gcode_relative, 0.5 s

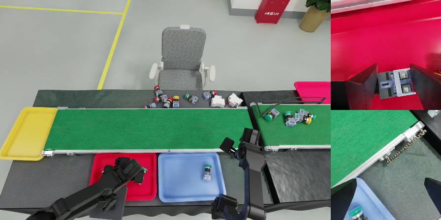R 236 -338 177, 36 -25 -90, -54 -84 1, 85. L 150 201 46, 49 7 -87, -2 -100 -9, 37. Camera -86 5 1001, 54 2 -84, 8 -100 2

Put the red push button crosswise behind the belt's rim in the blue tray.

T1 G91 G1 X0.0 Y0.0 Z0.0 A0.0 B0.0 C0.0 S85.3
T2 G91 G1 X0.4 Y-0.3 Z0.2 A0.0 B-0.1 C0.2 S57.4
